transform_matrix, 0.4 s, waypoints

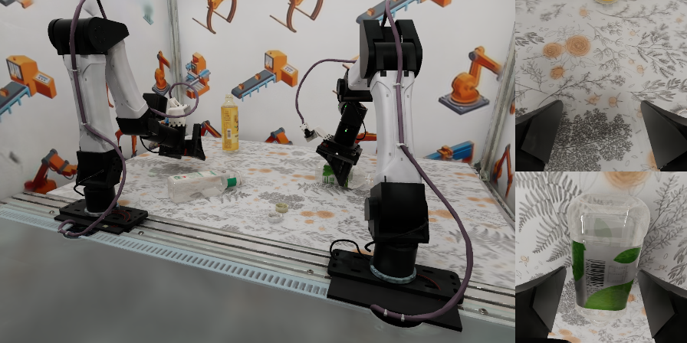R 395 -179 28, -1 26 -97, 100 -9 -4, 87. L 370 305 42, 89 -15 -43, -11 -99 12, 96. Camera -505 -263 358, 88 34 -34, 36 -93 0
right matrix: 0.093 0.996 -0.012 0.395 0.963 -0.087 0.255 -0.179 0.253 -0.035 -0.967 0.028; gripper: 0.087
left matrix: 0.438 -0.111 0.892 0.370 0.058 -0.987 -0.151 0.305 0.897 0.118 -0.426 0.042; gripper: 0.096

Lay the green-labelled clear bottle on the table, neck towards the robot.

right matrix: 0.107 0.994 0.013 0.397 0.961 -0.106 0.254 -0.177 0.254 -0.014 -0.967 0.019; gripper: 0.076
